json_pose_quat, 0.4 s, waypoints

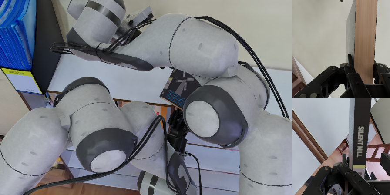R 504 -48 478, -6 -80 -60, -50 -50 71, 60. L 437 -125 374, 84 -15 52, -52 -48 71, 28. Camera -102 -70 1210, 54 8 -84, 15 -99 0
{"right": {"position": [0.504, -0.048, 0.478], "rotation": [0.437, 0.861, -0.243, 0.090], "gripper": 0.060}, "left": {"position": [0.437, -0.125, 0.374], "rotation": [0.471, 0.454, 0.190, 0.732], "gripper": 0.028}}

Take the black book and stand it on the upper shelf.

{"right": {"position": [0.504, -0.047, 0.478], "rotation": [0.444, 0.854, -0.252, 0.099], "gripper": 0.059}, "left": {"position": [0.437, -0.123, 0.374], "rotation": [0.469, 0.455, 0.194, 0.731], "gripper": 0.000}}
